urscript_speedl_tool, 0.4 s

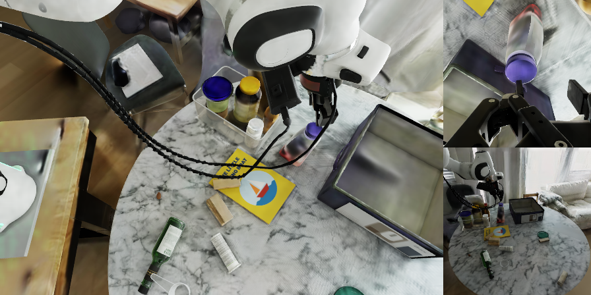R 217 443 316, 28 96 3, -10 0 100, 54. Camera 661, 0 89 45, 100 0 0

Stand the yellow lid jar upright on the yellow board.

speedl(in_tool([0.087, 0.091, -0.025, -0.04, 0.08, -0.19]), a=5)
rq_move(78)
